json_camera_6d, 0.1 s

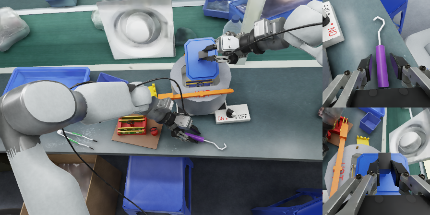R 136 -168 727, -63 2 77, -7 -100 -3, 22. L 136 115 862, 72 50 49, -34 86 -38, 33. Camera 850, -12 -44 -89
{"right": {"position": [0.136, -0.168, 0.727], "rotation": [-0.770, 0.077, -0.633, -0.074, -0.997, -0.031], "gripper": 0.022}, "left": {"position": [0.136, 0.115, 0.862], "rotation": [0.612, -0.109, -0.784, -0.335, 0.862, -0.381], "gripper": 0.033}}

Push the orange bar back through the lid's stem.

{"right": {"position": [0.136, -0.169, 0.727], "rotation": [-0.770, 0.078, -0.634, -0.076, -0.997, -0.031], "gripper": 0.000}, "left": {"position": [0.129, 0.098, 0.831], "rotation": [0.609, -0.090, -0.788, -0.329, 0.875, -0.355], "gripper": 0.034}}
